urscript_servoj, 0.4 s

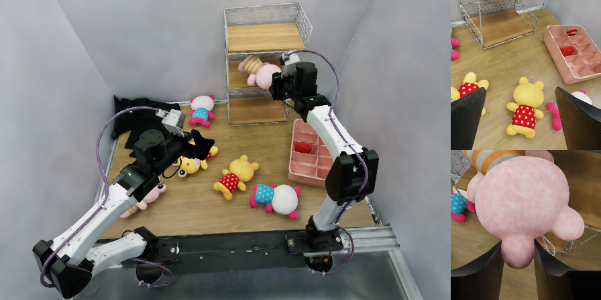R joints 8 96 89 -11 -11 -4, 508 -203 315, 90 32 -30, 34 -94 1, 32. L joints -39 55 55 -8 0 -15, 271 80 334, 78 -62 -14, -57 -78 27, 82. Camera -192 12 935, 56 -1 -83, -6 -100 -3
servoj([0.1459, 1.6707, 1.5615, -0.1975, -0.1946, -0.0748]) # right
rq_move(156) # right
servoj([-0.6786, 0.9652, 0.9639, -0.1394, 0.0044, -0.2697]) # left
rq_move(0) # left

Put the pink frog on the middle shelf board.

servoj([0.1709, 1.8411, 1.6945, -0.1077, -0.0676, -0.0194]) # right
rq_move(255) # right
